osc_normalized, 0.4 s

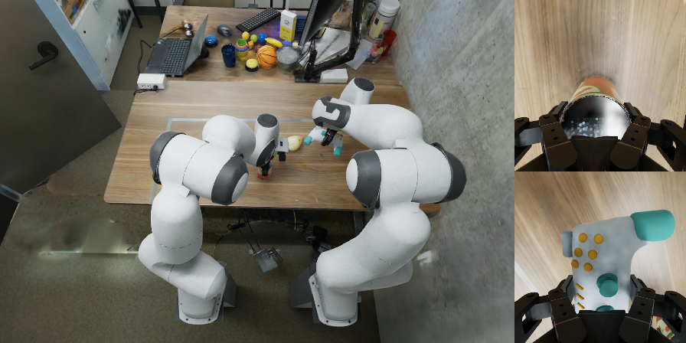R 551 -242 178, 5 14 -99, -93 38 0, 59. L 461 14 75, 0 0 -100, -100 1 0, 63. Camera -125 44 1156, 46 0 -89, 1 -100 1

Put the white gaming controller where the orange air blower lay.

[-0.005, 0.001, 0.004, 0.002, 0.005, 0.003, 0.55, -0.003, 0.000, -0.002, 0.000, 0.000, 0.000, 0.47]
